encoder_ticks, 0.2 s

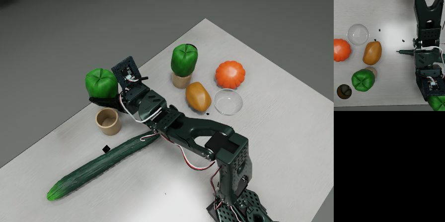R joints -8 24 13 -29 87, 361 55 147, 98 14 -13, 12 -99 -11, 66. Camera 74 139 553, 34 -30 -89, -64 -77 2
1959,2318,2196,1716,3034,66

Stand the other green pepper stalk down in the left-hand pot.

1937,2340,2235,1662,3063,62
